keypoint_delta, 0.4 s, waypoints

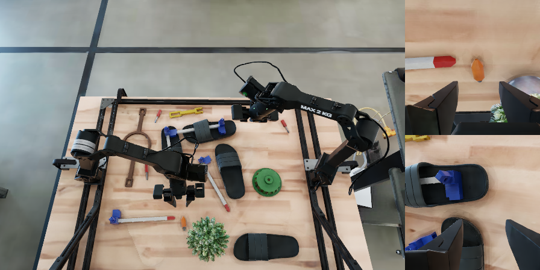R 173 886 483, -28 95 17, 96 26 11, 36. L -77 972 173, 5 88 -48, 100 -4 3, 36. Camera 1054, 0 90 43, 100 0 0

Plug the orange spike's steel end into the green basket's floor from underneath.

R500500500496498499504501500 L503511486505500498496494487
